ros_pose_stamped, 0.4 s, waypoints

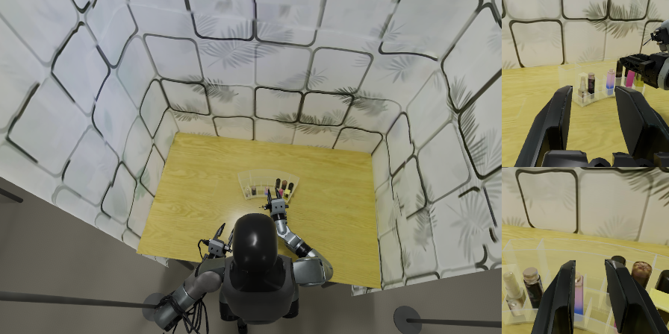R 340 -58 116, 98 18 -2, 18 -98 -1, 23. L 173 110 158, 92 -38 3, -38 -93 -1, 34. Camera -109 9 1177, 47 2 -88, 1 -100 -2
right_pose: {position: {x: 0.3395, y: -0.0580, z: 0.1156}, orientation: {x: -0.712, y: -0.060, z: -0.697, w: 0.069}}
right_gripper: {position: 0.0227}
left_pose: {position: {x: 0.1733, y: 0.1098, z: 0.1575}, orientation: {x: 0.684, y: -0.138, z: 0.704, w: 0.136}}
left_gripper: {position: 0.0343}

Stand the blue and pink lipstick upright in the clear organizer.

finished: true
